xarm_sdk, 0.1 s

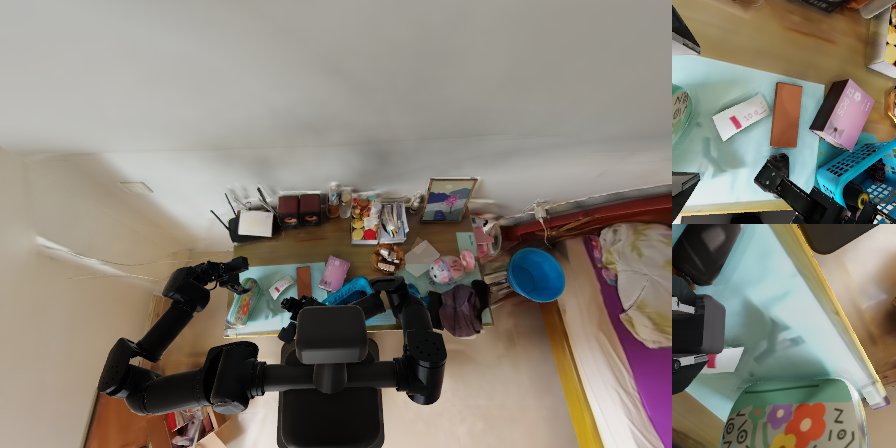R 237 171 114, 25 45 -86, 42 75 51, 31. L 324 312 240, 8 -49 -87, -99 -17 0, 90. Camera 56 -3 1396, 39 -2 -92, -3 -100 1
right.set_servo_cartesian([237.3, 171.4, 113.8, 149.1, 0.0, 150.7])
right.set_gripper_position(249)
left.set_servo_cartesian([324.2, 312.0, 240.2, 179.8, -29.9, -80.1])
left.set_gripper_position(717)

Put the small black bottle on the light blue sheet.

right.set_servo_cartesian([229.6, 200.0, 95.8, 144.0, -0.6, 154.1])
right.set_gripper_position(166)
left.set_servo_cartesian([324.5, 311.9, 240.0, 179.8, -29.9, -80.1])
left.set_gripper_position(716)
